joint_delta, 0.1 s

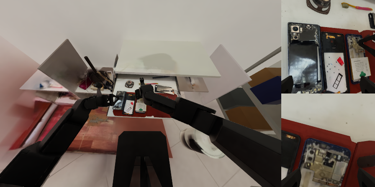R joints -31 9 69 -88 -33 -54 72, 510 5 55, 30 8 -95, 20 -98 -2, 70. L joints -9 -34 -13 115 58 14 -51, 446 204 125, 52 -48 -70, -17 -87 47, 83. Torso joints 13. Base. Camera 217 23 593, 50 0 -87, 0 -100 0

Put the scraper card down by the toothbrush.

R479534514486463581483492 L500500500500500500500501 B500500500
